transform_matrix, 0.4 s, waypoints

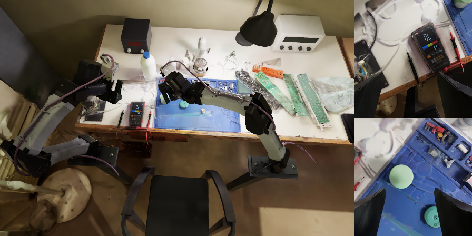R 311 87 103, 59 50 -63, 65 -76 0, 70. L 224 324 212, 61 -28 -74, -42 -91 0, 75. Camera -238 25 984, 42 2 -91, 6 -100 1
right matrix: 0.481 0.647 0.592 0.311 0.405 -0.763 0.504 0.087 0.778 -0.002 -0.629 0.103; gripper: 0.070
left matrix: 0.671 -0.424 0.608 0.224 -0.315 -0.906 -0.284 0.324 0.671 -0.001 -0.741 0.212; gripper: 0.075

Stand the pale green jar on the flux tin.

right matrix: 0.497 0.640 0.586 0.305 0.413 -0.769 0.489 0.101 0.763 -0.001 -0.646 0.078; gripper: 0.068
